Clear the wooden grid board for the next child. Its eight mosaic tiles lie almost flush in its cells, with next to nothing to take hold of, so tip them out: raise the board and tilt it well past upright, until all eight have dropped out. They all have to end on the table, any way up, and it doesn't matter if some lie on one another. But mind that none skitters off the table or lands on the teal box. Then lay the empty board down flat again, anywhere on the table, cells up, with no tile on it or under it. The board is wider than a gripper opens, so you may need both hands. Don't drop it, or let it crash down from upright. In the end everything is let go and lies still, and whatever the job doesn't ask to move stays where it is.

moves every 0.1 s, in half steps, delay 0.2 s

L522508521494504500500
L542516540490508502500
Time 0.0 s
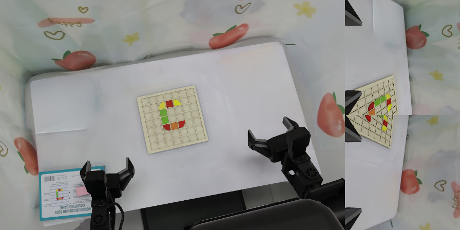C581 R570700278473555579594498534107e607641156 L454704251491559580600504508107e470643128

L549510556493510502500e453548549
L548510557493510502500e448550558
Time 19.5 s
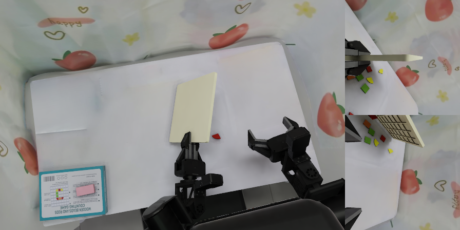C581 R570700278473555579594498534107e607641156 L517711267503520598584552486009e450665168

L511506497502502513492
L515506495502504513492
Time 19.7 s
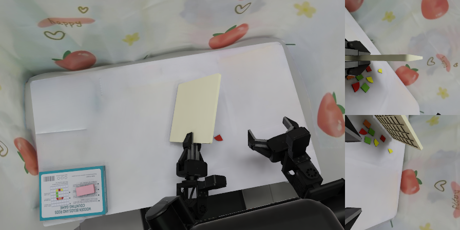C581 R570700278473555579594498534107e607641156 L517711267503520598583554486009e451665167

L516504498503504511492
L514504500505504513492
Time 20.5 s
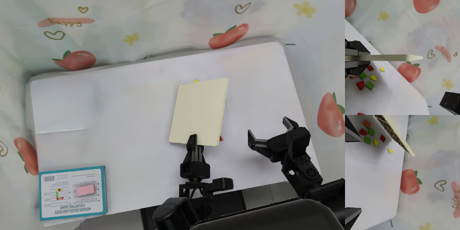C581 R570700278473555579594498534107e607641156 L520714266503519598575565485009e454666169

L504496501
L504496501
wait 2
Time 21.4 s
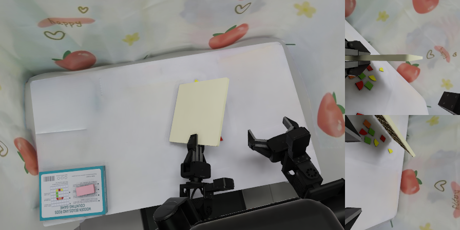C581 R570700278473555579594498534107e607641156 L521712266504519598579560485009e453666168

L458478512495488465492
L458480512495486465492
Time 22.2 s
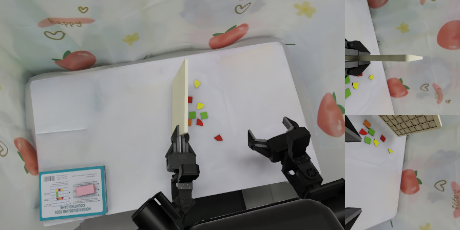C581 R570700278473555579594498534107e607641156 L505703272497523597600509501009e448663163

L451504505501482467492e514496477
L452508504501482467492e521498478
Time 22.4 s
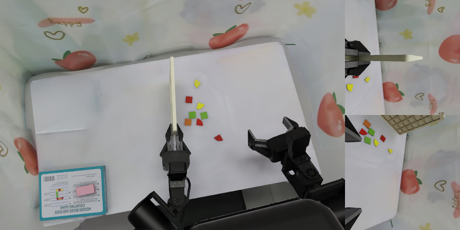C581 R570700278473555579594498534107e607641156 L500703274495523597600495507009e448662161

L453510502502480466492
L452512501504482467492
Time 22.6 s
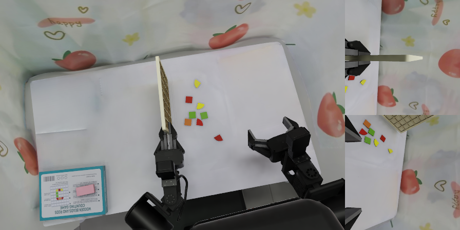C581 R570700278473555579594498534107e607641156 L496703274491523597598483513009e450662159

L455510501503482465493
L456512502502482466492
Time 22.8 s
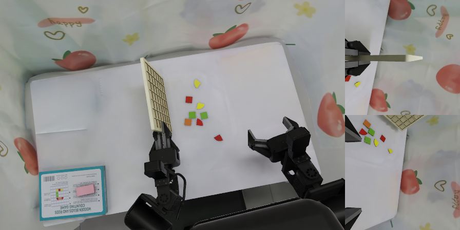C581 R570700278473555579594498534107e607641156 L491704275488523597594471519009e451662158

L459512502502482466492
L458512501502482466492
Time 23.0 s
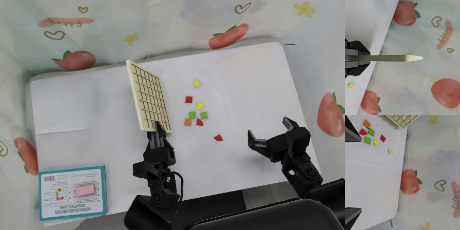C581 R570700278473555579594498534107e607641156 L487705275485524596588458524009e453662157

L460512501504482467492
L462514499505480466492
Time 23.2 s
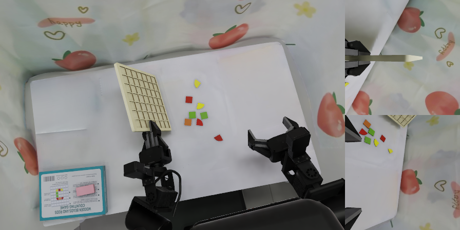C581 R570700278473555579594498534107e607641156 L482706276482525595579447530009e455663157

L465516497505480466492
L467518496505482466492
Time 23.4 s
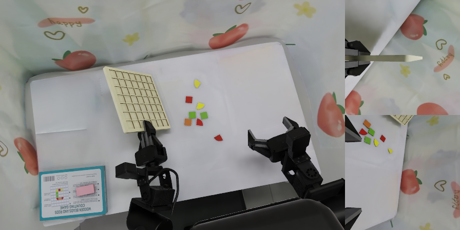C581 R570700278473555579594498534107e607641156 L478707276478526594570437534009e457663156

L470520496505482466492
L472522495506482467492
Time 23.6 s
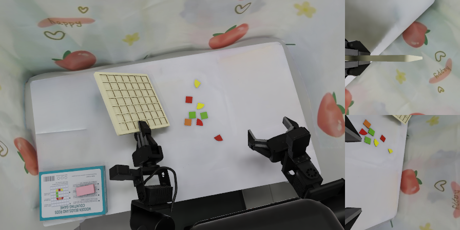C581 R570700278473555579594498534107e607641156 L475709276475527593559428537009e459663156

L473524494509482467492
L477530492509484467492
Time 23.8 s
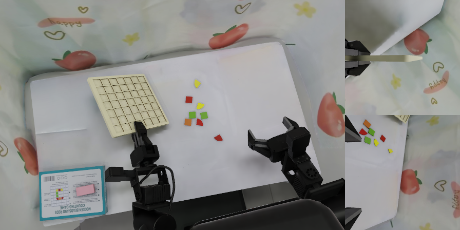C581 R570700278473555579594498534107e607641156 L472710275473528592546420538009e461663156

L481532491509484467492e509504505
L483534489512484467492e509504508
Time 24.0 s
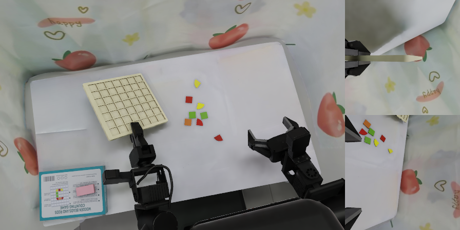C581 R570700278473555579594498534107e607641156 L470713275471528591533413537009e463664156

L489536492513486469492
L491538492514486471492
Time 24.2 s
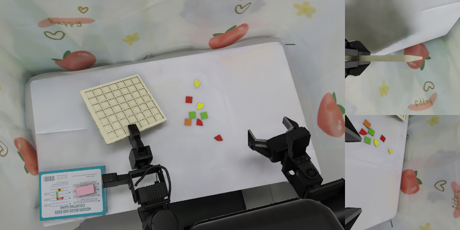C581 R570700278473555579594498534107e607641156 L468717273469528591520409535009e464664156

L494536492512488476492
L497532492509490481492
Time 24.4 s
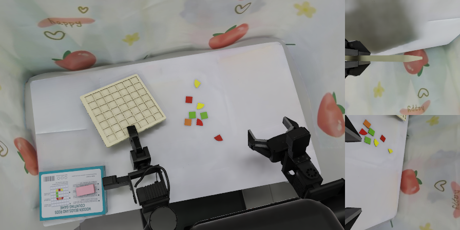C581 R570700278473555579594498534107e607641156 L467720273467526591508405530009e466664157

L497524494508494486492e492506514
L498522496508496489492e482506516
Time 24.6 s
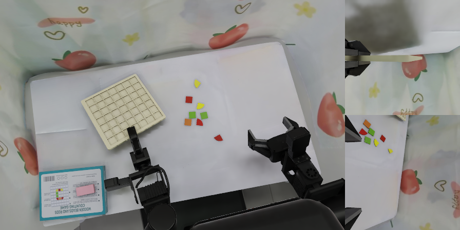C581 R570700278473555579594498534107e607641156 L467724272466525591500404527009e468665158

L500514500508500494492
L500514500506498494492
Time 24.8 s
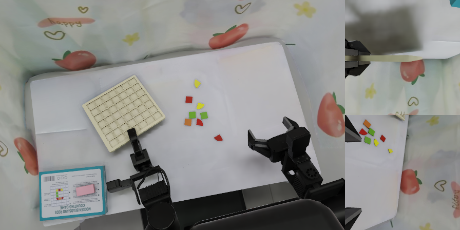C581 R570700278473555579594498534107e607641156 L467726271465525590494403524009e468665159

L500514497504498493492
L499514499505498491492e489504512
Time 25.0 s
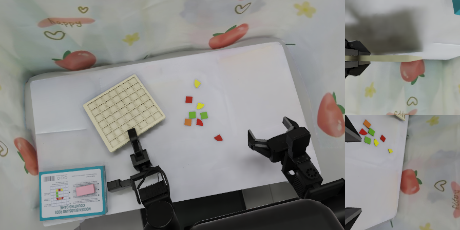C581 R570700278473555579594498534107e607641156 L467728271465523591492403522009e467666159

L497514497507496493492e485504513
L497508500
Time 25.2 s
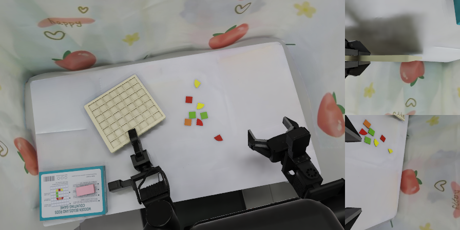C581 R570700278473555579594498534107e607641156 L467729271465523591487403520009e467666160

hold
hold
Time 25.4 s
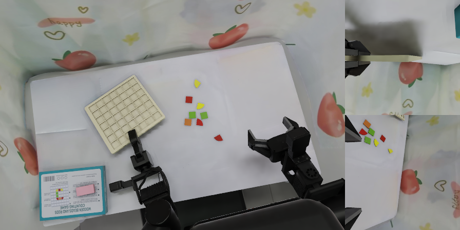C581 R570700278473555579594498534107e607641156 L467730271464522591487403518009e466666161

hold
hold
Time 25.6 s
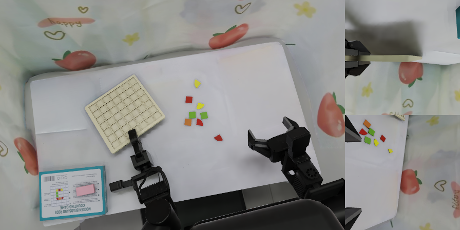C581 R570700278473555579594498534107e607641156 L467730271464522591487403518009e466666162

L499500501486502495538
L497500503470502491538
L496496507466502489530
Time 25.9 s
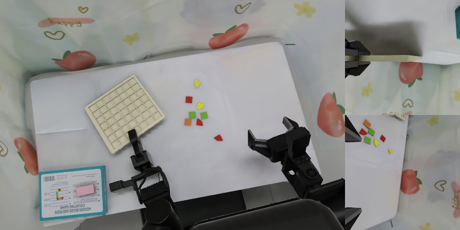C581 R570700278473555579594498534107e607641156 L467731271465527590485404523016e465666161

L497498509467502488511
L499504507469502489500
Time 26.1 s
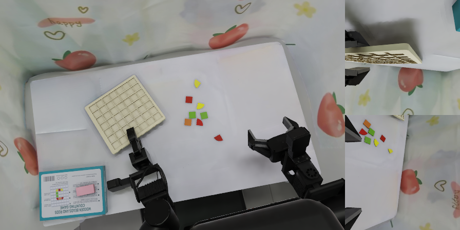C581 R570700278473555579594498534107e607641156 L467731271467540585481409536044e462666161

L501512501469502489500
L503516497469502489500
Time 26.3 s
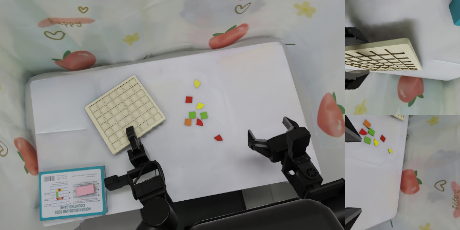C581 R570700278473555579594498534107e607641156 L467732272470552580478415547046e459666162

L503516494467502491500
L504512490467502491500
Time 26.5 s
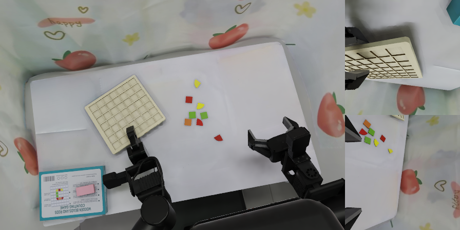C581 R570700278473555579594498534107e607641156 L467734271473563573475422557046e457666164

L505508489470502491500
L507502484483500495500
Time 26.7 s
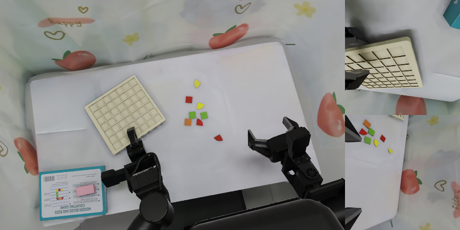C581 R570700278473555579594498534107e607641156 L468736270475571566473429565046e455666166

L508498480
L512496467500502500500
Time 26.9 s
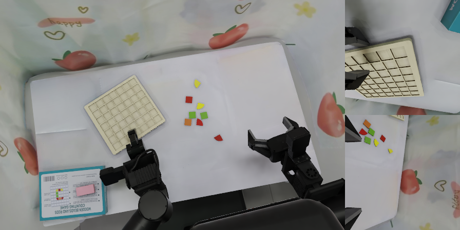C581 R570700278473555579594498534107e607641156 L468736268477577559471437572046e454666168

L513492460499504499500
L506472459497510500500
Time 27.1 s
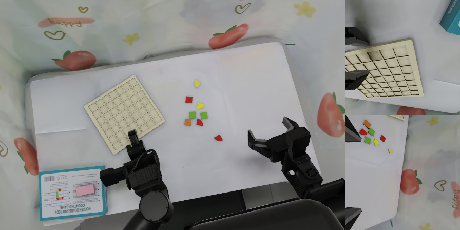C581 R570700278473555579594498534107e607641156 L469736266477577560471436572046e453666166

L501454459497516500500
L494438463500520500500
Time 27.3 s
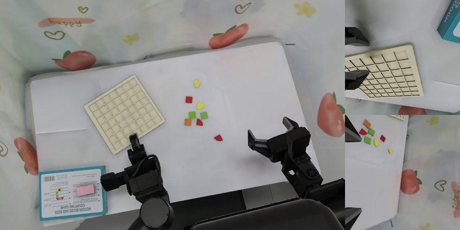C581 R570700278473555579594498534107e607641156 L470733263479577560473437573046e450664163

L491430466500522500500
L490440476497520500500
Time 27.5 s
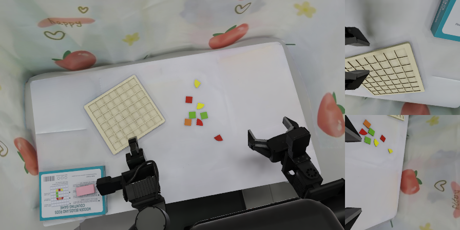C581 R570700278473555579594498534107e607641156 L470726259483577562478436574046e444660160

L491454483497516500500
L494476492500508500500
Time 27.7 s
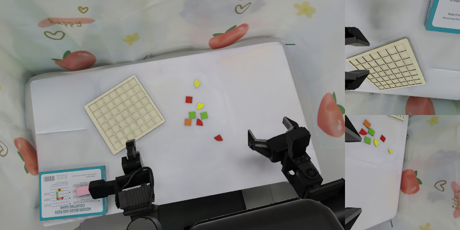C581 R570700278473555579594498534107e607641156 L469719257488577562484437576046e438656158

L497496494
L500504494
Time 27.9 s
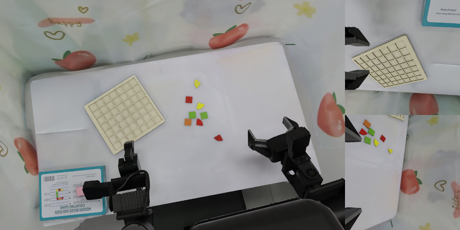C581 R570700278473555579594498534107e607641156 L468716256490577563487436576046e434654158

L500502497
hold
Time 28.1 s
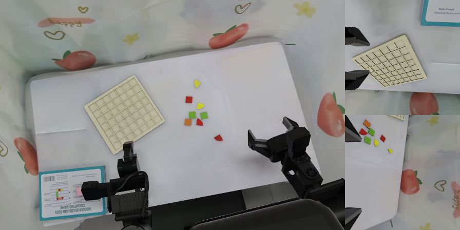C581 R570700278473555579594498534107e607641156 L468716256490577563487436576046e434654157

hold
hold
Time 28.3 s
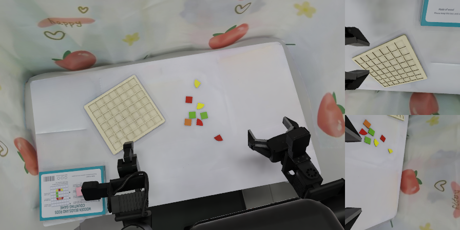C581 R570700278473555579594498534107e607641156 L468716256490577563487436576046e434654157

hold
hold
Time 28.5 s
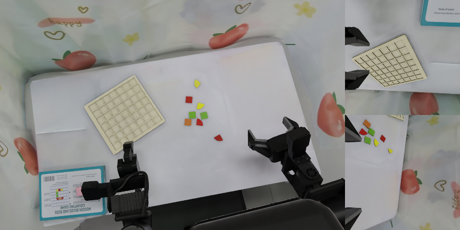C581 R570700278473555579594498534107e607641156 L468716256490577563487436576046e434654157

hold
hold
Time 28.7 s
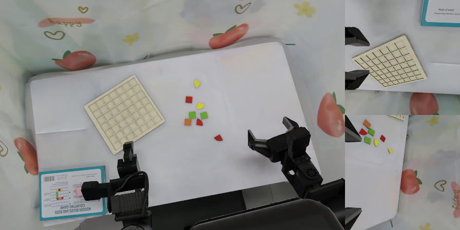C581 R570700278473555579594498534107e607641156 L468716256490577563487437576046e434654157

hold
hold
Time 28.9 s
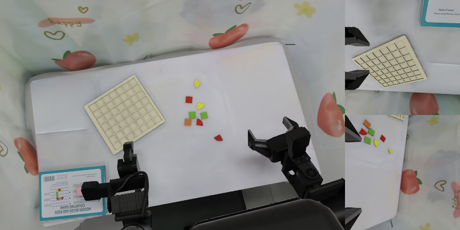C581 R570700278473555579594498534107e607641156 L468716256490577563487437576046e434654157

hold
hold
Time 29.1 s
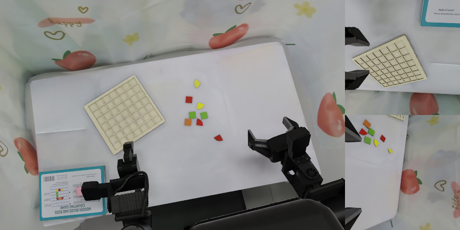C581 R570700278473555579594498534107e607641156 L468716256490577563487437576046e434654157

hold
hold
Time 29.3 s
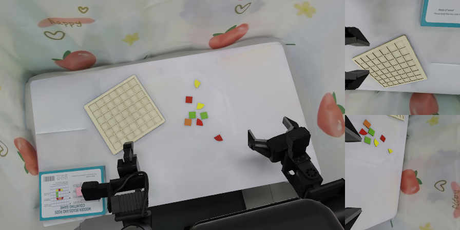C581 R570700278473555579594498534107e607641156 L468716256490577563487437576046e434654157

done
